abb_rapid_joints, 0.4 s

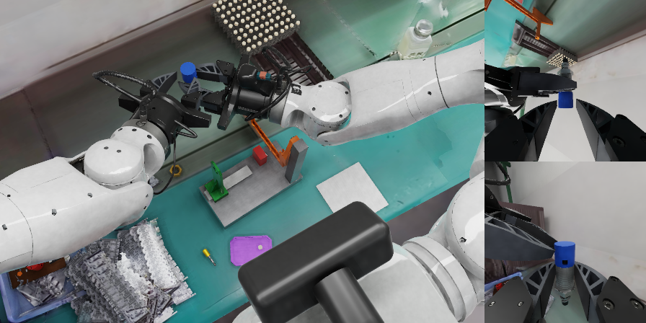R joints -10 -32 -32 -111 68 -33 -17, 475 -45 302, 71 71 -2, 71 -71 -1, 24. L joints -33 -55 51 -124 67 16 -22, 459 -29 344, 63 -63 -45, 69 72 -3, 41. Camera 37 84 1071, 31 -17 -93, -48 -88 0
T_ROB_R: MoveAbsJ [-10.2,-31.5,-32.1,-110.7,67.7,-32.8,-16.8], vmax, fine, tool0;
T_ROB_R: g_MoveTo 23.8;
T_ROB_L: MoveAbsJ [-33.0,-54.8,51.2,-124.0,67.3,15.8,-22.1], vmax, fine, tool0;
T_ROB_L: g_MoveTo 40.9;

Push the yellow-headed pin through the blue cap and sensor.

T_ROB_R: g_MoveTo 0.0;
T_ROB_L: MoveAbsJ [-40.0,-48.8,50.5,-128.3,42.8,-1.6,-23.0], vmax, fine, tool0;
T_ROB_L: g_MoveTo 24.4;
